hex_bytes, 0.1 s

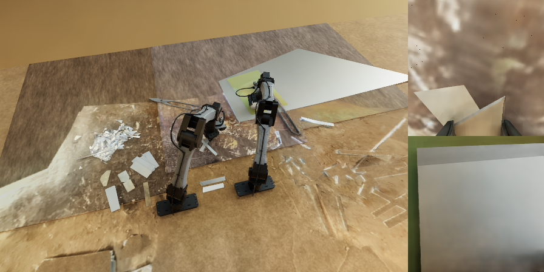R 346 1101 1098, -4 96 29, 99 1 12, 91. L 33 1116 831, -3 100 5, 56 6 -82, 28. Camera 1130, 0 80 60, 100 0 0

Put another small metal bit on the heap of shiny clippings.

8078037E68008008001488037FC7EF80980C802C36
